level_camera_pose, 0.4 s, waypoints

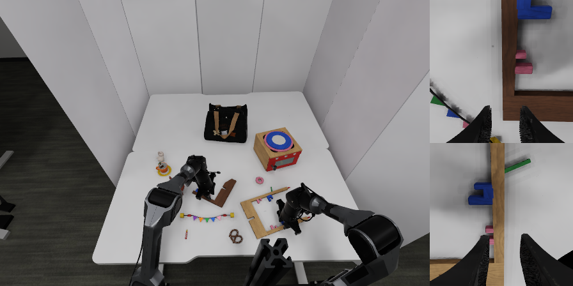R 274 891 366, -1 100 -1, 32 0 -95, 27. L -41 899 507, 22 97 -14, 49 1 87, 24. Camera 961, -1 73 68, 100 2 0
R568723342499600499532500405027 L490725377522597486549501587024

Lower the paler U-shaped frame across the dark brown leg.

R569723342500600499532499405027 L490724378523597488548499587024
